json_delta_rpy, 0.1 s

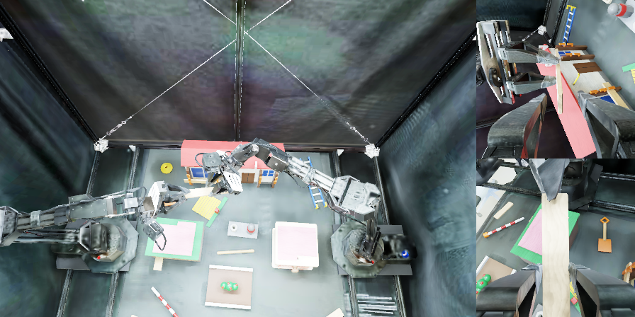R 127 82 292, -37 64 -67, 92 36 -16, 25. L 99 154 317, 28 -86 -43, -29 36 -89, 34. Camera -216 4 1238, 43 -1 -90, 2 -100 2

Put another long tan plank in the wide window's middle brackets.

{"right": {"grip": 0.22}, "left": {"position": {"x": 0.3, "y": 0.3, "z": 0.2}, "grip": 0.50}}
